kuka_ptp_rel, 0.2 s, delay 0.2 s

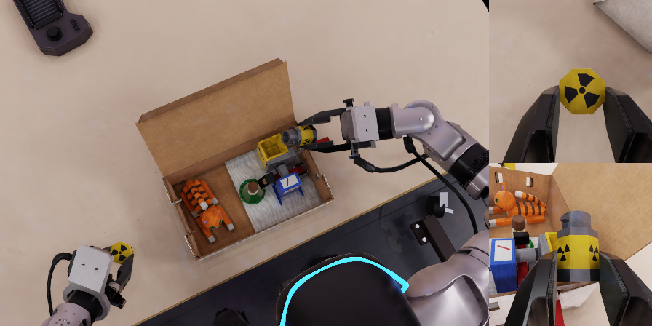R joints -29 -70 32 4 50 -17 50, 289 -113 110, 32 90 -28, 94 -27 22, 30. L joints 11 72 14 -14 -45 27 -42, 242 232 54, 51 -52 -69, -69 -72 4, 33. Camera 123 67 918, 20 -9 -98, -41 -91 0

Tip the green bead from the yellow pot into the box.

R: GRIP(0.0)
L: PTP_REL {A1 -0.53, A2 -0.52, A3 -1.27, A4 0.55, A5 0.99, A6 -0.31, A7 0.45}
L: GRIP(0.0)
